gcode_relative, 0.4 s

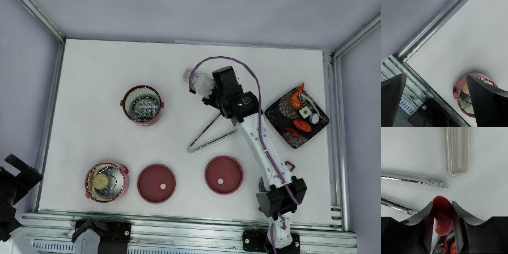R 485 -97 158, 42 22 -88, 87 -39 31, 26. L 170 488 256, 44 46 -77, 72 -69 0, 89. Camera 197 -1 1009, 21 1 -98, 6 -100 0

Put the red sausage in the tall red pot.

T1 G91 G1 X-2.0 Y53.6 Z22.5 A6.5 B-3.1 C-1.2 S0.0
T2 G91 G1 X0.0 Y0.0 Z0.0 A0.0 B0.0 C0.0 S90.4
